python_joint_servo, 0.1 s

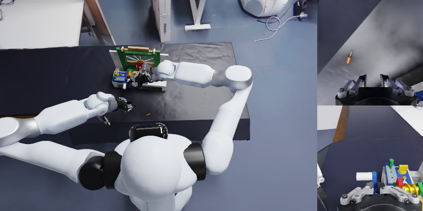R joints 29 59 -80 93 77 -15 -22, 494 135 144, 13 78 -61, 99 -16 1, 8. L joints 124 25 -70 -128 87 -31 6, 373 110 109, 28 -44 -85, 78 62 -6, 31. Camera -28 -21 1167, 34 -2 -94, -9 -100 -1
right.servo_j([0.505, 1.036, -1.396, 1.616, 1.340, -0.270, -0.376])
right.gripper.move(0.008)
left.servo_j([2.162, 0.432, -1.226, -2.237, 1.516, -0.532, 0.104])
left.gripper.move(0.031)

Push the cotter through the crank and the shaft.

right.gripper.move(0.000)
left.servo_j([2.174, 0.667, -1.236, -2.226, 1.412, -0.554, 0.196])
left.gripper.move(0.029)
